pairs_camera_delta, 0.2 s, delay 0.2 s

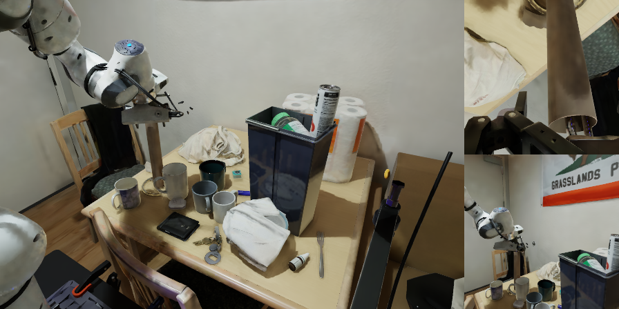R -288 -103 994, -9 49 87, -99 8 -15, 87. Camera 664, 0 -87 -49

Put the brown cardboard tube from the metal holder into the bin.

position x=+0 y=+1 z=+5 rotation rx=+0.2 ry=+0.2 rz=-0.1 grip=+1
